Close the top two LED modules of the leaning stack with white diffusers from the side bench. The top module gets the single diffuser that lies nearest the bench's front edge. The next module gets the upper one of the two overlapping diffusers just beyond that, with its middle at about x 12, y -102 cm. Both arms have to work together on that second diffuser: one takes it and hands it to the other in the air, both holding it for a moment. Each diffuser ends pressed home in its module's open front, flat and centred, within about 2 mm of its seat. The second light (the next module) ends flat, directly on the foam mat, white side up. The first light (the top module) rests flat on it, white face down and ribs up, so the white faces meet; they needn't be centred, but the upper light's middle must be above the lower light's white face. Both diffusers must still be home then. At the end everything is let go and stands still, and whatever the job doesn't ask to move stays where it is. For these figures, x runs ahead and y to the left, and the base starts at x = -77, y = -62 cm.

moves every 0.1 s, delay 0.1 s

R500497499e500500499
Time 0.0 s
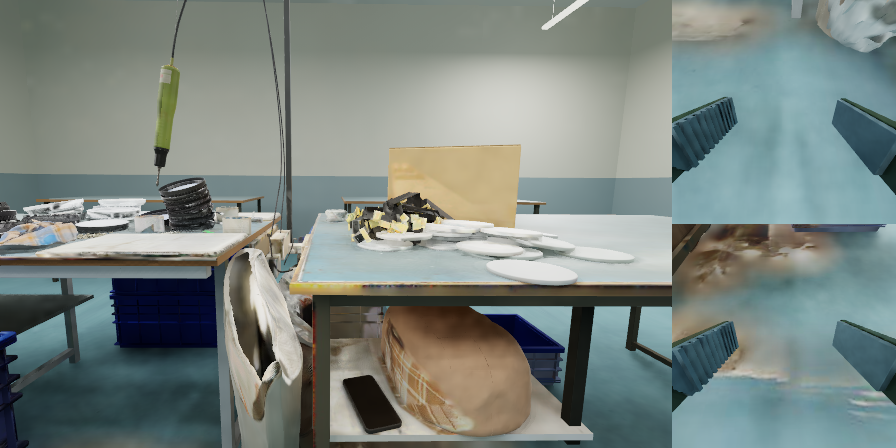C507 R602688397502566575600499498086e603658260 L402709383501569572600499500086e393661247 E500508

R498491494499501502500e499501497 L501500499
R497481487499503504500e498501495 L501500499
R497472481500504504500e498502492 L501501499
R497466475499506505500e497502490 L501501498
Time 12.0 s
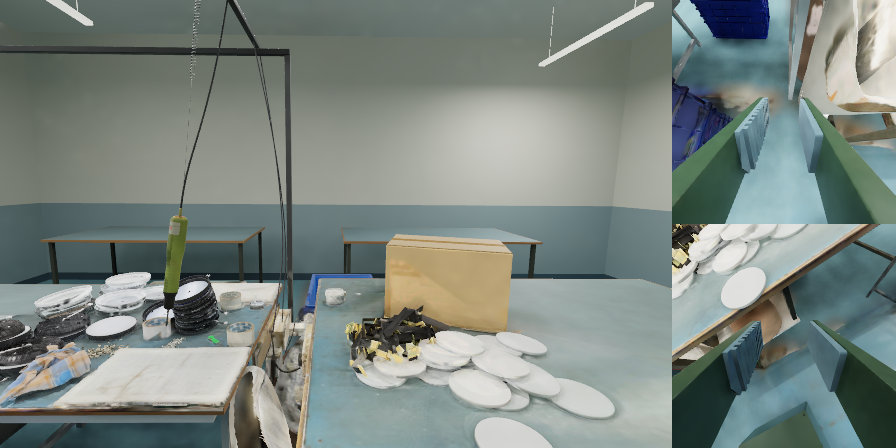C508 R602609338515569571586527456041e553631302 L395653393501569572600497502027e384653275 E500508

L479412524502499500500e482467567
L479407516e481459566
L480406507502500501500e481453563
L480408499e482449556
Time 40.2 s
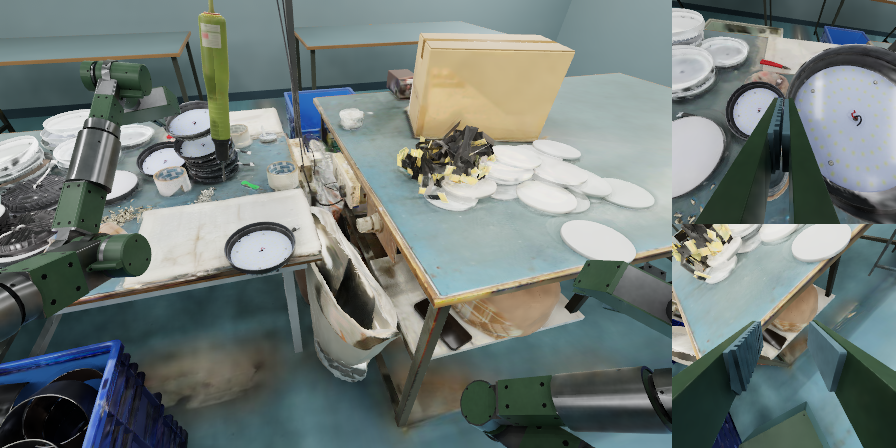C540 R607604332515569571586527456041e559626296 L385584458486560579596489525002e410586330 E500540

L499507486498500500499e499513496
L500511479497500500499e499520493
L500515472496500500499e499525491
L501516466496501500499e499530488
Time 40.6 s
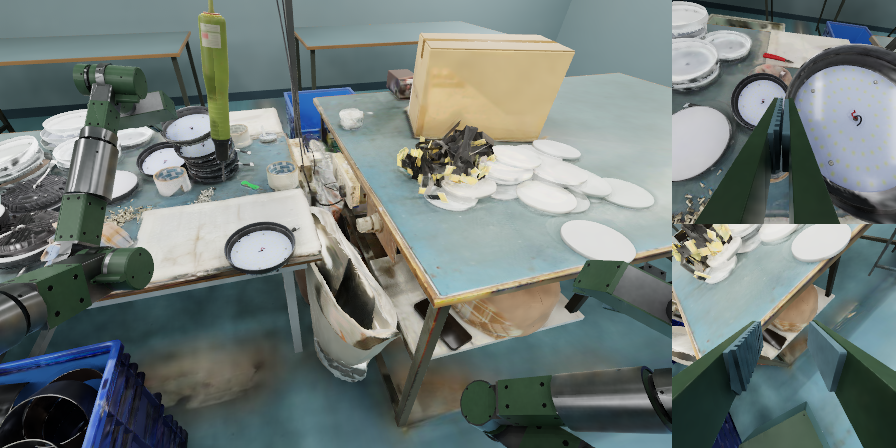C540 R607604332515569571586527456041e559626296 L385589447486563576596490526002e409595327 E500540

L503519460495502501499e498533486
L505520454495503501499e498535483
L507522449495503501499e498536481
L509524445494503501499e498536478
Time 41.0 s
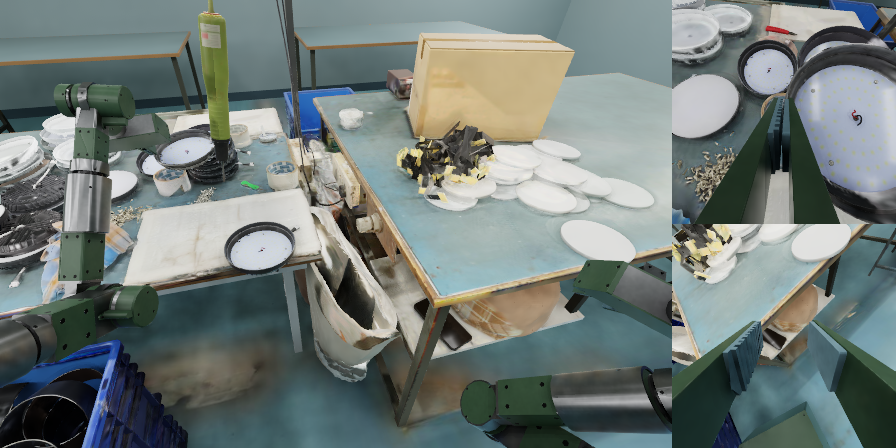C540 R607604332515569571586527456041e559626296 L387596429488568572597493523002e409608321 E500540

L510524442494504501499e498535477
L510524441494505501499e498533476
L511523441495505501499e498531475
L511521442495505501499e498528476
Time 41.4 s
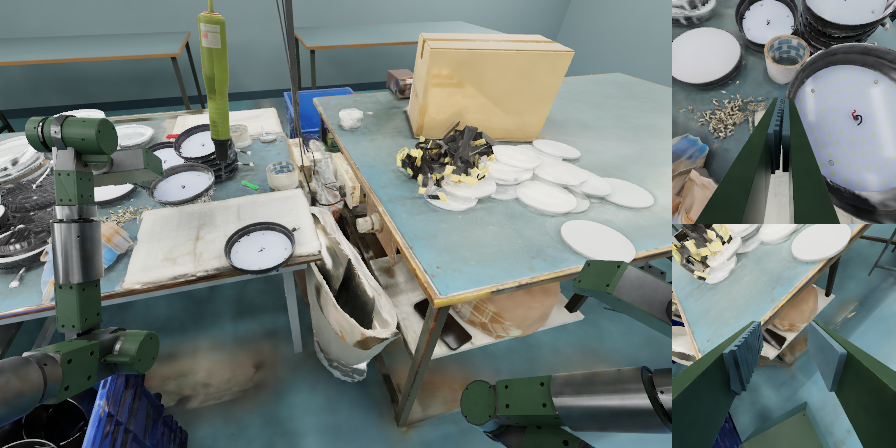C540 R607604332515569571586527456041e559626296 L392606401492574567599496516002e408623310 E500540

L509519446495505501499e498524478
L508516453496504500499e498520480
L506514461496503500499e498516483
L504510471497503501499e499511487
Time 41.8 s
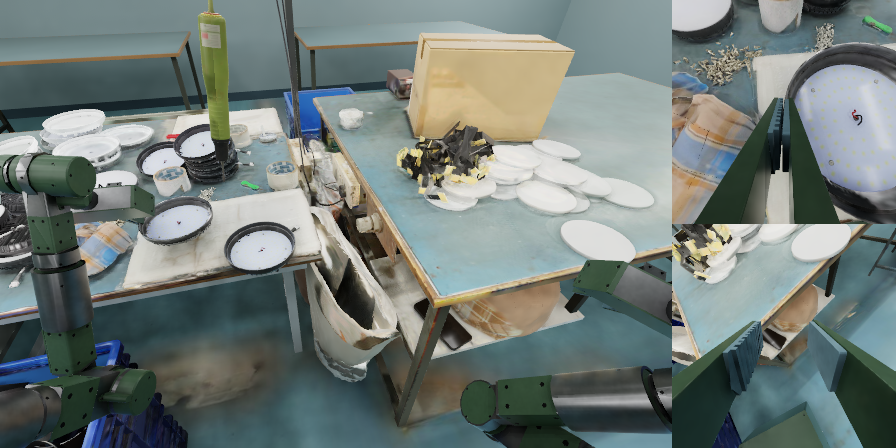C540 R607604332515569571586527456041e559626296 L395612383495578563599497511002e407631303 E500540

L503505483e500507492
L501502494e500503496
hold
hold
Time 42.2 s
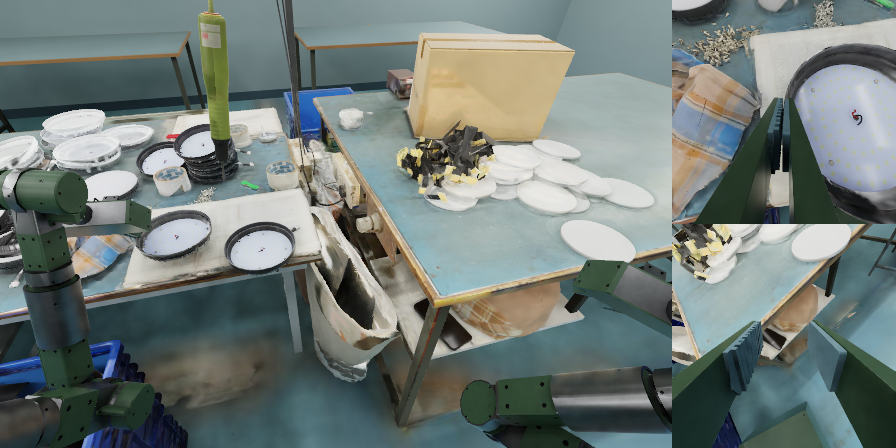C540 R607604332515569571586527456041e559626296 L396614379495578562600498510002e407633300 E500540

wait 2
L501505501
L502511503
L503514503498500500498
L502509502
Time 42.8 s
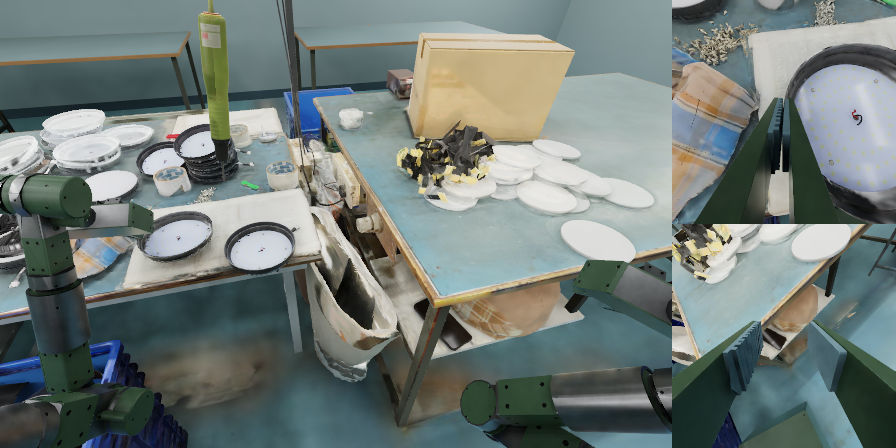C540 R607604332515569571586527456041e559626296 L396618380495579561600499510002e407635298 E500540

L501507501
L500508500
L500504500
hold
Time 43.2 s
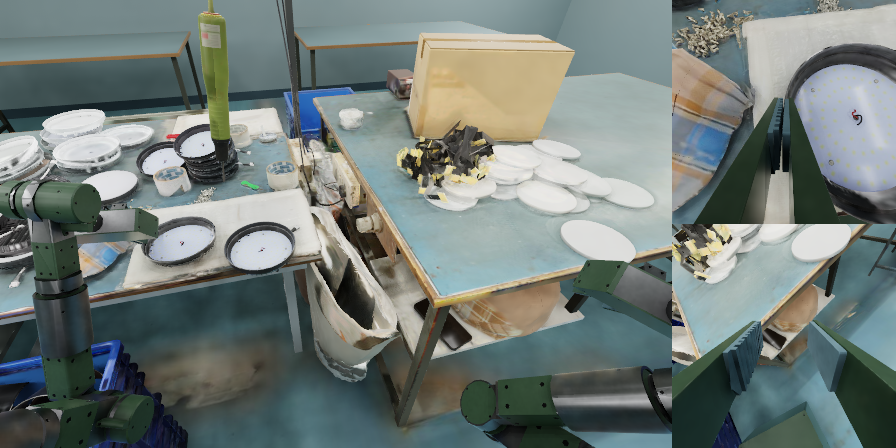C540 R607604332515569571586527456041e559626296 L396620380495579561599498510002e407636297 E500540

L500500499500501500524
L500500499500501500524
L500500500500500500512
hold
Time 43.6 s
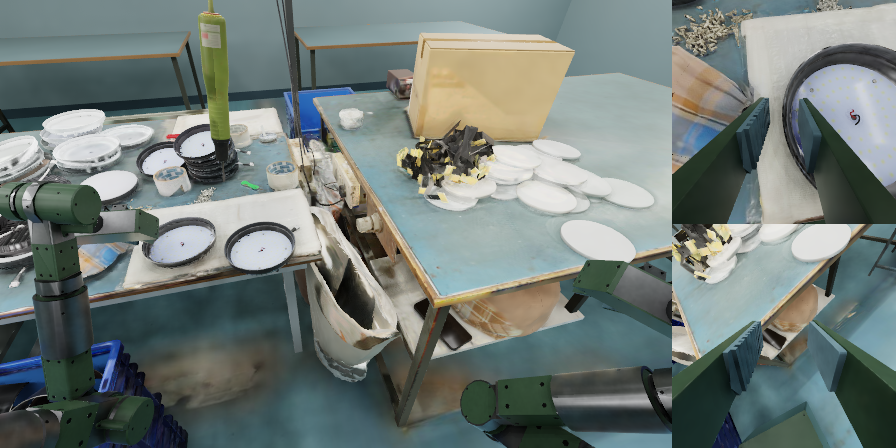C540 R607604332515569571586527456041e559626296 L397620380496579561600498510025e407636297 E500540

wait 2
L500494500
L500488500
L500485500
L500485500
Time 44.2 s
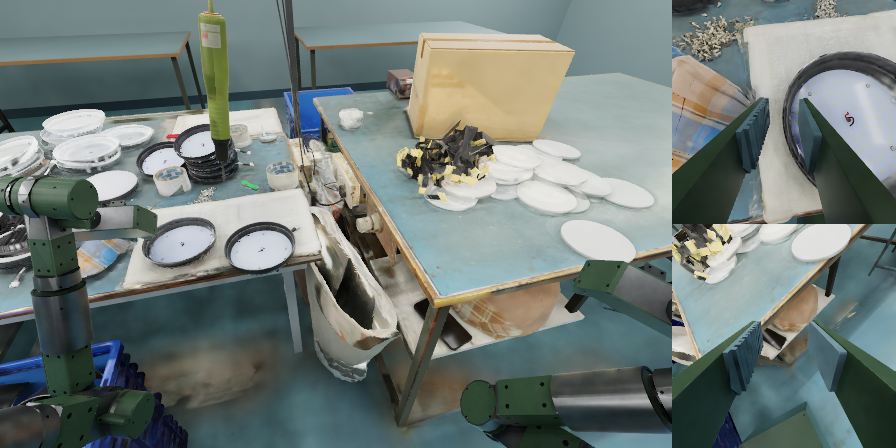C540 R607604332515569571586527456041e559626296 L397616380496579561600498510026e407633300 E500540

L500485500
L500485501
L500485501
L500490500
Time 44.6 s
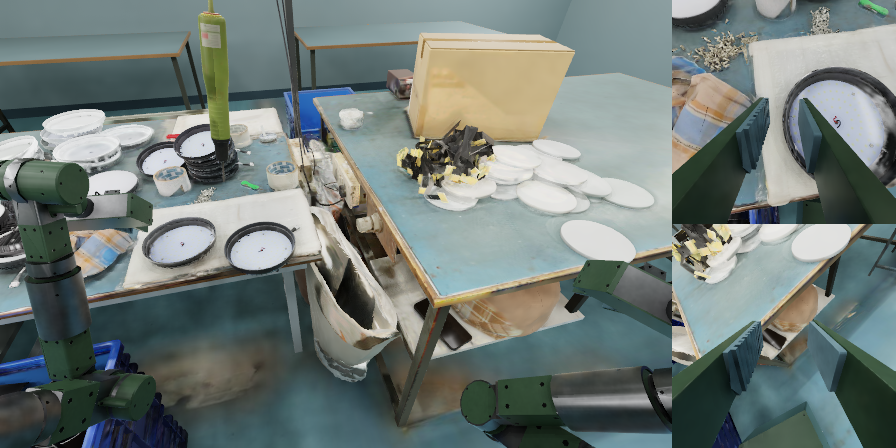C540 R607604332515569571586527456041e559626296 L397609380496579562600498509026e407630304 E500540

L500496500
hold
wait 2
R501500502e502501500
R505499509500502501500e505501502
